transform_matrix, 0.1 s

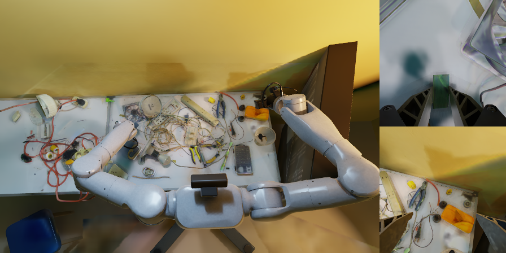R 459 -300 325, 55 15 -82, 25 -97 -1, 82. L 400 411 12, 18 19 -97, 72 -70 0, 20. Camera 7 51 1341, 31 0 -95, -3 -100 -2
right matrix: 0.800 0.251 0.546 0.459 0.202 -0.968 0.149 -0.300 0.566 -0.009 -0.825 0.325; gripper: 0.082
left matrix: 0.671 0.718 0.183 0.400 0.694 -0.696 0.185 0.411 0.260 0.002 -0.966 0.012; gripper: 0.020

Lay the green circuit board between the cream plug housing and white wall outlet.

left matrix: 0.672 0.718 0.182 0.398 0.695 -0.696 0.180 0.409 0.256 0.005 -0.967 0.016; gripper: 0.000
